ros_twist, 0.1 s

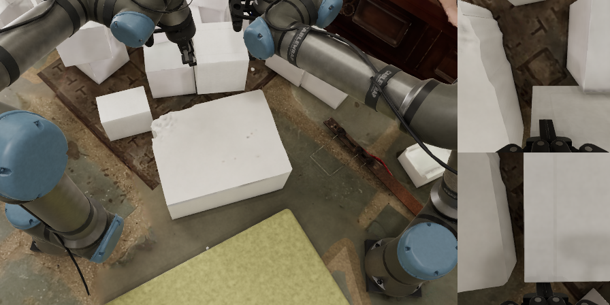R 478 -14 238, -5 16 -99, 97 25 -1, 0. L 435 145 243, 4 -17 -98, 97 26 -1, 0. Camera -253 -13 1106, 44 3 -90, 11 -99 2

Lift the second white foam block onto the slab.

right_twist: {linear: {x: -0.091, y: -0.023, z: 0.214}, angular: {x: 0.00, y: 0.00, z: 0.00}}
right_gripper: {position: 0.000}
left_twist: {linear: {x: -0.092, y: -0.021, z: 0.216}, angular: {x: 0.00, y: 0.00, z: 0.00}}
left_gripper: {position: 0.000}
